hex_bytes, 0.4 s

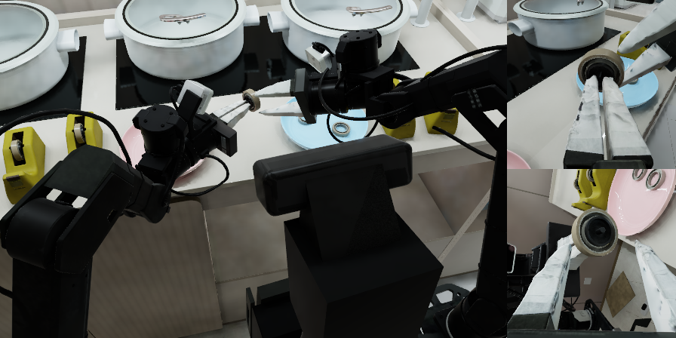R 22 481 559, -94 27 19, 32 91 27, 56. L -20 484 549, 65 0 76, 76 0 -65, 4. Camera 658, 0 77 64, 100 0 0

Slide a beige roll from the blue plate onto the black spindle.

7F77B17705B084957C6E4800800800800800800FFF
